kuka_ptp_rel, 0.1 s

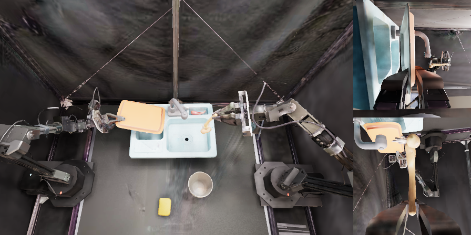R joints -44 -30 21 -131 -54 -49, 149 -132 412, 3 91 -41, -99 7 8, 8. L joints 81 0 61 77 -84 -121, 237 227 192, 14 -99 0, 2 1 100, 4. Camera -174 3 1055, 44 -1 -90, 1 -100 1

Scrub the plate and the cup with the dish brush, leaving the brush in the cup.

R: GRIP(0.0)
L: PTP_REL {A1 0.12, A2 0.82, A3 0.00, A4 0.01, A5 -0.27, A6 0.80}
L: GRIP(0.0)
